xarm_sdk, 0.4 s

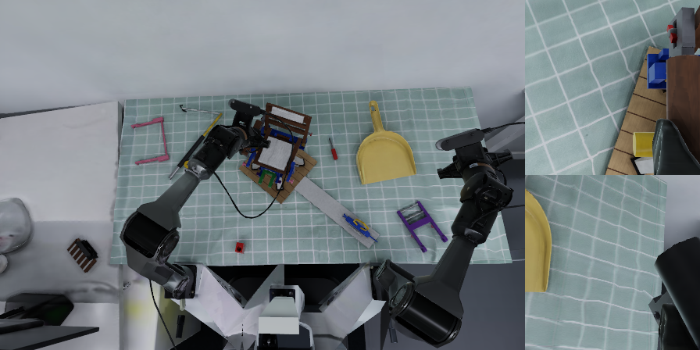R 294 -464 280, 62 -33 -72, 15 -85 51, 19. L 401 78 188, 47 -21 -86, -38 -93 2, 19. Camera 0 -11 1062, 30 6 -95, 1 -100 -6
right.set_servo_cartesian([293.6, -463.5, 279.7, 144.4, -28.3, 28.6])
right.set_gripper_position(163)
left.set_servo_cartesian([401.2, 77.6, 187.7, 178.7, -30.9, -21.4])
left.set_gripper_position(158)

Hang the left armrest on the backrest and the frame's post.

right.set_servo_cartesian([319.7, -426.4, 269.1, 145.2, -20.8, 42.9])
right.set_gripper_position(0)
left.set_servo_cartesian([401.1, 77.6, 187.8, 178.7, -30.9, -21.4])
left.set_gripper_position(0)
